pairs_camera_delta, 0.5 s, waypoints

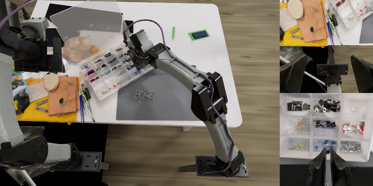R -16 -139 868, -37 -12 92, 80 -55 25, 7. L -304 -82 588, 3 -5 100, 100 2 -2, 87. Camera 814, 0 -42 -91

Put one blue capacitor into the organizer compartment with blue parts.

R: position x=+4 y=+19 z=+32 rotation rx=-3.2 ry=+1.9 rz=-0.9 grip=-3 | L: position x=+0 y=+0 z=+0
